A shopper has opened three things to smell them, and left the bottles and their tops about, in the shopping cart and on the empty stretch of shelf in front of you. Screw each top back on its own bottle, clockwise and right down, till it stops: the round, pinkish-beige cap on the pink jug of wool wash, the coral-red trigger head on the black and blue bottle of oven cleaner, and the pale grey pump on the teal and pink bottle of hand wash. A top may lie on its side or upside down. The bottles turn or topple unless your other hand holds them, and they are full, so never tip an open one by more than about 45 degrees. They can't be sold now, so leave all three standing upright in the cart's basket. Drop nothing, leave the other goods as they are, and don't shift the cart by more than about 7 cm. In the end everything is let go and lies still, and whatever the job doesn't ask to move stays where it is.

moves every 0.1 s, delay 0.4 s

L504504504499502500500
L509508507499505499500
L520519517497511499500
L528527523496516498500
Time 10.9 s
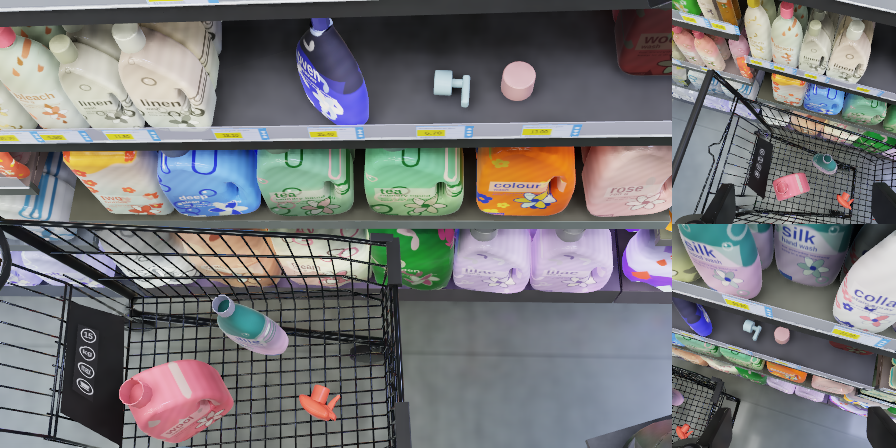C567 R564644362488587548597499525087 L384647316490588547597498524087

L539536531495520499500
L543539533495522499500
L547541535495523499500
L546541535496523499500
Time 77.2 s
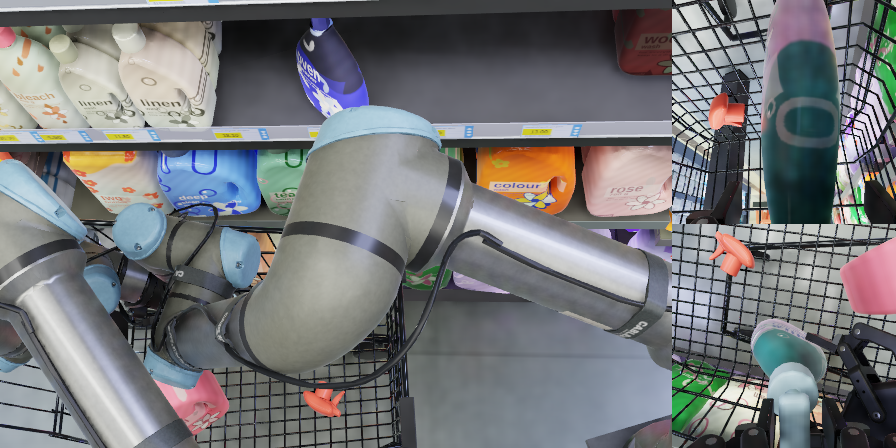C567 R416818352510599499402510482035 L420841352577562487517499599080

hold
R500496500 L497497500
R499493500 L494494501
R498484500 L486486502
R497476500 L480480504
R496464500 L472471505
R495457499 L469467506
R506453498496485502500 L469455497502501502500
R518454497491471504500 L473447488504502504500
R533465496486455508500 L493447479513513505500
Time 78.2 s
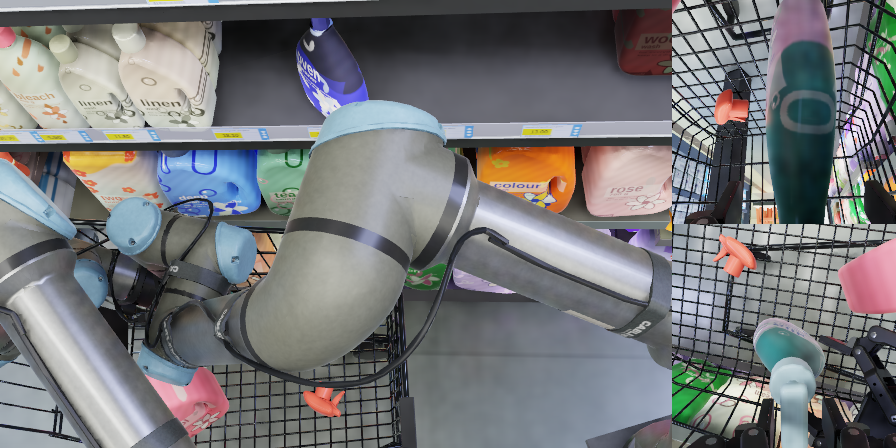C567 R416809353511599499402510482035 L413833353578562487517499599080

R538474496485450510500 L509456479522523506500
R543484495486445513500 L529475480528535506500
R543485494487445515500 L537488482529539507500
R544488494489445518500 L544507484526541508500
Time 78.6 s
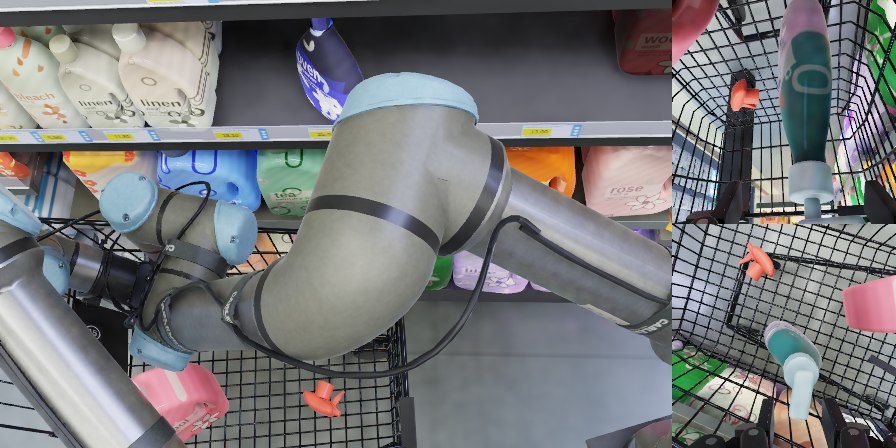C567 R421796352507599493412503453035 L406818349575565488521495598080

R544489493491446520500 L545516483523540509500
R544490493493447523500 L545529484519537509500
R545490493495448524500 L545534483517536510500
R545489493497449526500 L543542483514534510500
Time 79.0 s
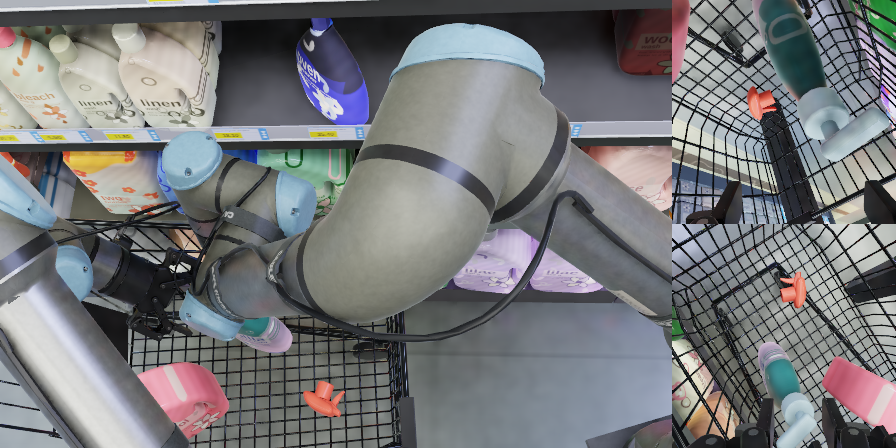C567 R439790349499597476473477406035 L420813341559578479568466565080

R545489493499450528500 L540545483513533510500
R545489492502451529500 L537551484511529509500
R546489492504452530500 L535554484511526509500
R546489491506453531500 L533557484510523509500
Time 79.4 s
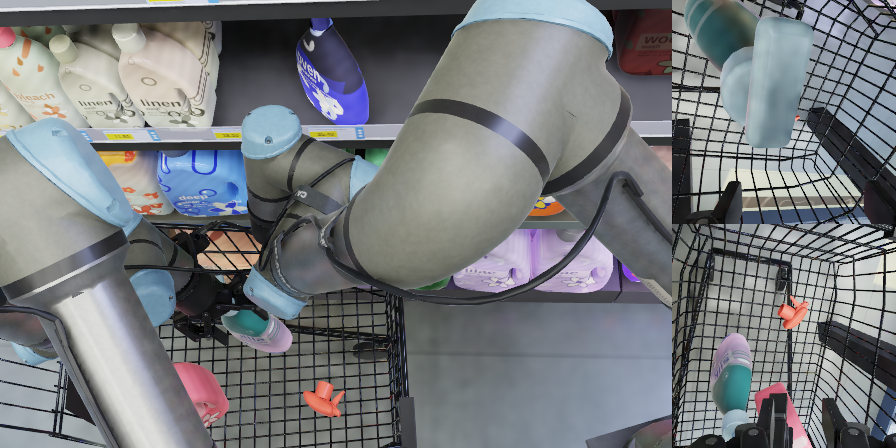C567 R456787347488593466544474414035 L436826335537589475592467520080

R546489491507455532500 L531557484510521509500
R542490491509460530500 L528552485508518508500
R537490492510466527500 L524547487508516507500
R524493495507477519500 L516531492505510504500
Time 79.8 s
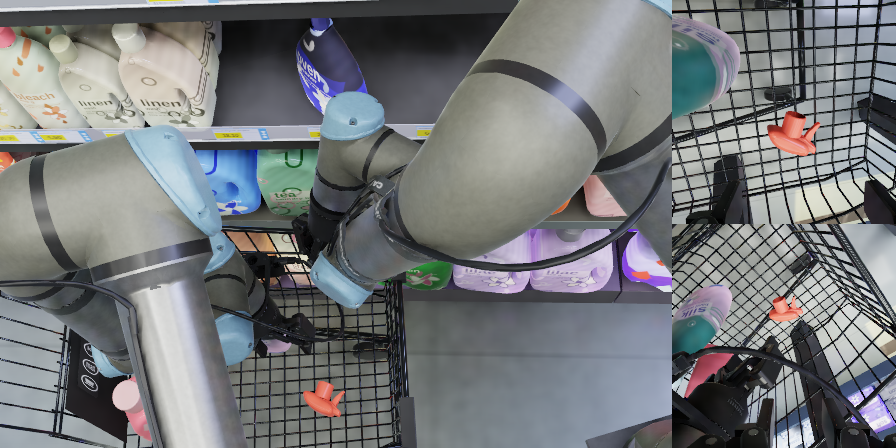C567 R473784343476588459590504456035 L449846329519596478596478485080

R515495497505486512500 L510520494504506502500
R505497499502495505500 L503506499
R502498499 L501503499
hold
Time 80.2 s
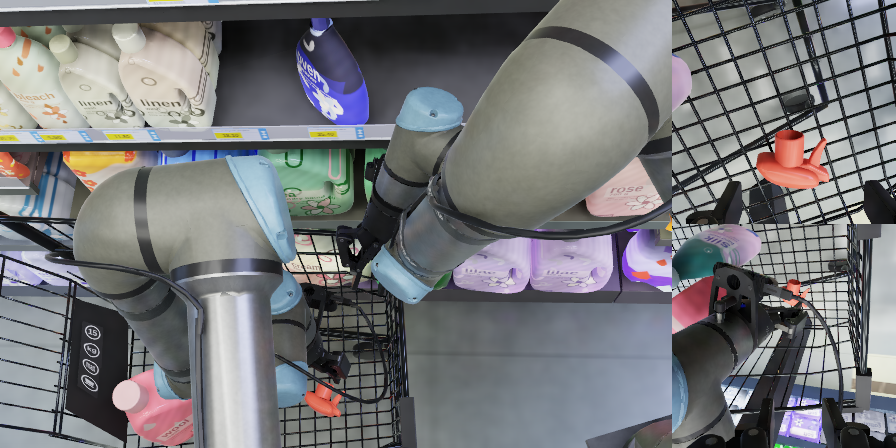C567 R485781341466584457593535495035 L456861325508598484593487467080

hold
hold
L501504502500501500488
L502509503500501501488
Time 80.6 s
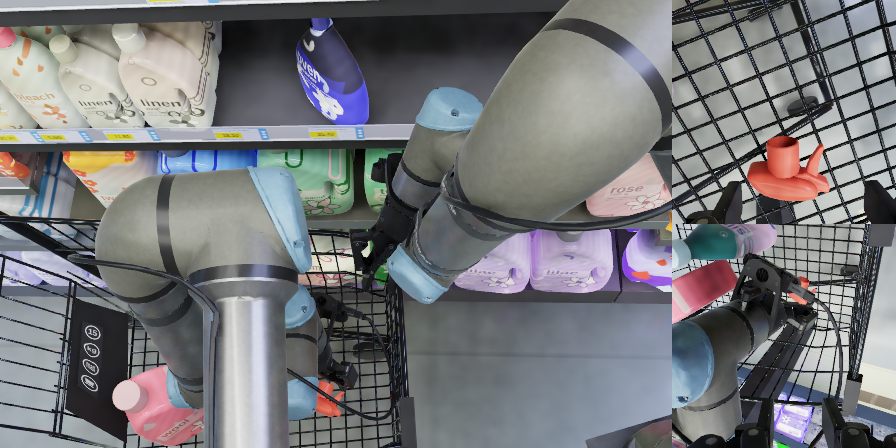C567 R486781341465583457593538498035 L457862324508599485593488466080

L503519503500501501488
L503525501
L503528500
L503528498
L502524497
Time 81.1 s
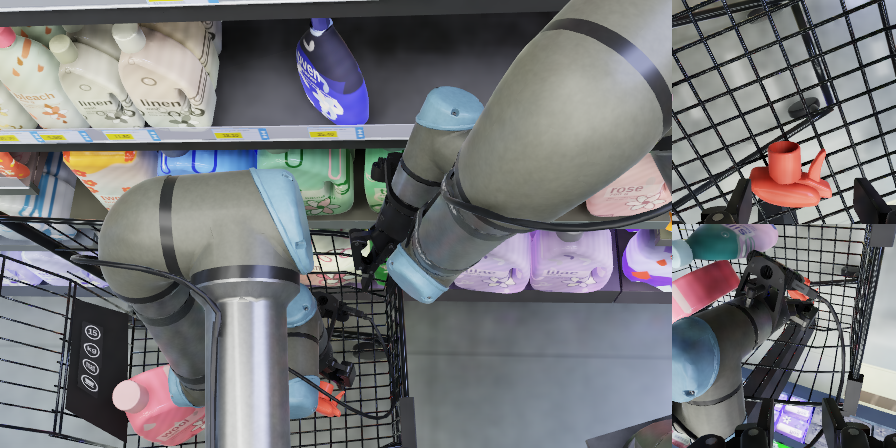C567 R485780341465583457592538498035 L457865325507599485593489465068

L502522497
L501514498
L502510499
L501504499
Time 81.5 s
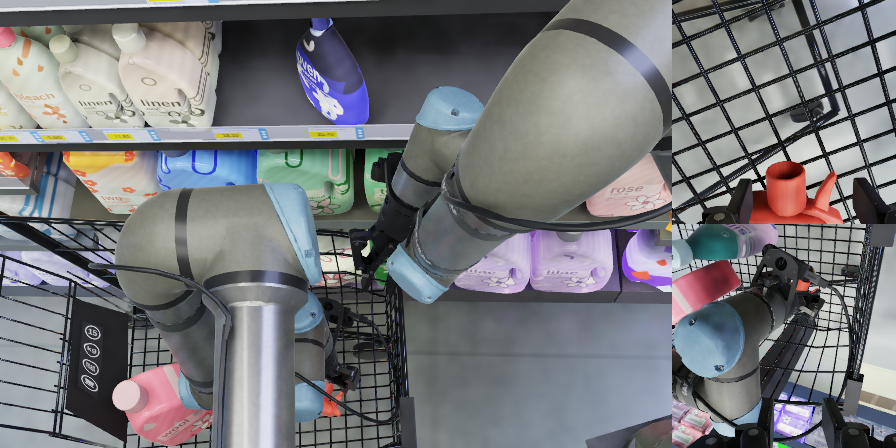C567 R485780341465583457592538498035 L458875325506599485593489465068

L501502500
hold
hold
L500500500501500500460
